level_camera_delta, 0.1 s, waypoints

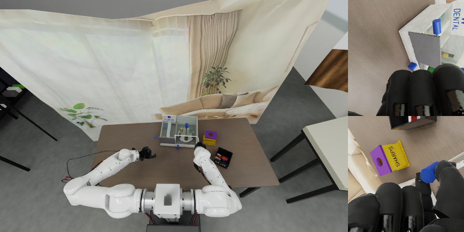R 187 1097 494, 25 95 -17, -7 -16 -98, 17, tips -19 -139 195, 0 -157 179, -18 -126 102, 0 -129 94, 5 -127 81. L -253 1156 531, -15 91 40, 94 1 34, 79, tips -61 108 194, -43 209 195, -16 121 101, -5 122 92, 9 124 83. Camera 1317, -2 78 62, 100 3 0

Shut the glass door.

R485500500500500500483t500500500i500500500m500500500l500500500 L499499499501501500502t501500500i501499500r500500500
